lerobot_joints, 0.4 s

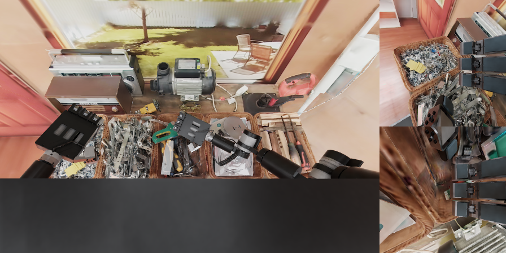R joints 115 -78 -127 -41 -24 -31 6, 437 -7 20, 38 -25 -89, -87 -42 -26, 16, tips -110 -71 126, -92 -90 120, -68 -108 122, -47 -128 116. L joints -71 -33 -13 135 -94 88 -68, 281 348 255, -5 38 -92, 94 34 9, 41, tips -112 65 131, -107 111 131, -84 131 131, -61 150 124. Torso joints 109. Base. Head 0 63. Camera 42 0 864, 45 -1 -89, 0 -100 1
{"right_j1.pos": 114.9, "right_j2.pos": -78.0, "right_j3.pos": -127.1, "right_j4.pos": -41.2, "right_j5.pos": -23.7, "right_j6.pos": -30.8, "right_j7.pos": 5.5, "right_grip.pos": 14, "right_thumb_x.pos": -110.3, "right_thumb_y.pos": -71.1, "right_thumb_z.pos": 125.9, "right_index_x.pos": -91.7, "right_index_y.pos": -89.5, "right_index_z.pos": 120.2, "right_middle_x.pos": -68.3, "right_middle_y.pos": -108.0, "right_middle_z.pos": 121.9, "right_ring_x.pos": -46.9, "right_ring_y.pos": -127.8, "right_ring_z.pos": 115.9, "left_j1.pos": -71.4, "left_j2.pos": -32.6, "left_j3.pos": -12.5, "left_j4.pos": 135.1, "left_j5.pos": -94.5, "left_j6.pos": 87.8, "left_j7.pos": -68.1, "left_grip.pos": 36, "left_thumb_x.pos": -111.7, "left_thumb_y.pos": 65.2, "left_thumb_z.pos": 131.2, "left_index_x.pos": -107.1, "left_index_y.pos": 110.7, "left_index_z.pos": 130.5, "left_middle_x.pos": -84.1, "left_middle_y.pos": 131.1, "left_middle_z.pos": 131.2, "left_ring_x.pos": -61.2, "left_ring_y.pos": 150.1, "left_ring_z.pos": 124.0, "t1.pos": 108.8, "forward.pos": 0.0, "left.pos": 0.0, "turn_left.pos": 0.0, "pan.pos": 0.0, "tilt.pos": 63.0}

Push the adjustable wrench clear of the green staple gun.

{"right_j1.pos": 115.2, "right_j2.pos": -78.4, "right_j3.pos": -127.1, "right_j4.pos": -40.7, "right_j5.pos": -23.7, "right_j6.pos": -30.7, "right_j7.pos": 5.4, "right_grip.pos": 14, "right_thumb_x.pos": -110.4, "right_thumb_y.pos": -71.1, "right_thumb_z.pos": 125.9, "right_index_x.pos": -91.6, "right_index_y.pos": -89.4, "right_index_z.pos": 120.6, "right_middle_x.pos": -68.4, "right_middle_y.pos": -108.2, "right_middle_z.pos": 122.0, "right_ring_x.pos": -46.7, "right_ring_y.pos": -127.6, "right_ring_z.pos": 115.8, "left_j1.pos": -71.4, "left_j2.pos": -32.6, "left_j3.pos": -12.5, "left_j4.pos": 135.1, "left_j5.pos": -94.5, "left_j6.pos": 87.8, "left_j7.pos": -68.1, "left_grip.pos": 35, "left_thumb_x.pos": -112.2, "left_thumb_y.pos": 65.5, "left_thumb_z.pos": 130.9, "left_index_x.pos": -106.8, "left_index_y.pos": 110.4, "left_index_z.pos": 130.4, "left_middle_x.pos": -84.0, "left_middle_y.pos": 130.9, "left_middle_z.pos": 131.1, "left_ring_x.pos": -60.9, "left_ring_y.pos": 149.8, "left_ring_z.pos": 124.0, "t1.pos": 108.8, "forward.pos": 0.0, "left.pos": 0.0, "turn_left.pos": 0.0, "pan.pos": 0.0, "tilt.pos": 63.0}
